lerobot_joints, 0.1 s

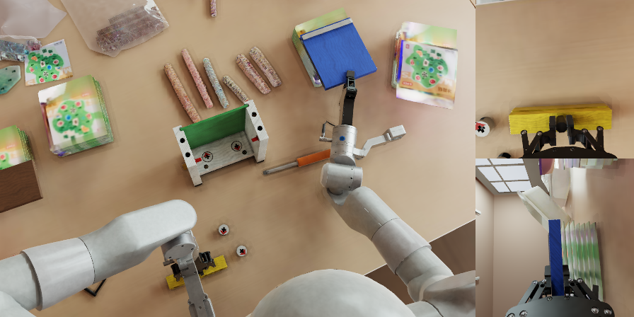R joints 4 15 -20 -67 126 -35 30, 534 -364 68, 89 -45 0, 0 0 -100, 14. L joints -84 37 125 -112 11 -13 -59, 211 136 40, -25 -1 -97, -4 100 0, 14. Camera 130 64 1126, 27 -9 -96, -32 -95 0
{"right_j1.pos": 3.7, "right_j2.pos": 15.0, "right_j3.pos": -19.6, "right_j4.pos": -66.7, "right_j5.pos": 125.7, "right_j6.pos": -35.0, "right_j7.pos": 29.9, "right_grip.pos": 21, "left_j1.pos": -84.4, "left_j2.pos": 37.3, "left_j3.pos": 124.6, "left_j4.pos": -111.9, "left_j5.pos": 11.5, "left_j6.pos": -13.2, "left_j7.pos": -58.8, "left_grip.pos": 19}

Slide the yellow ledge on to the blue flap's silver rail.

{"right_j1.pos": 3.6, "right_j2.pos": 15.0, "right_j3.pos": -19.6, "right_j4.pos": -66.9, "right_j5.pos": 125.6, "right_j6.pos": -35.1, "right_j7.pos": 29.8, "right_grip.pos": 0, "left_j1.pos": -84.4, "left_j2.pos": 37.3, "left_j3.pos": 124.6, "left_j4.pos": -112.0, "left_j5.pos": 11.6, "left_j6.pos": -13.2, "left_j7.pos": -58.8, "left_grip.pos": 0}
